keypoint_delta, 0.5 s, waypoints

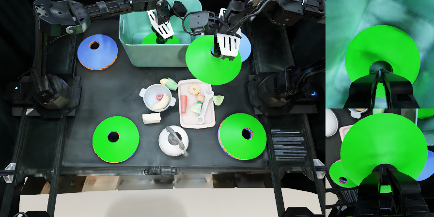R 177 542 360, -12 99 2, 9 0 100, 6. L -2 729 561, 8 100 5, 48 1 -88, 0. Camera 814, 1 95 31, 100 -1 0

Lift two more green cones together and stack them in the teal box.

R500500500497500461503500538 L489431482505500500505500501
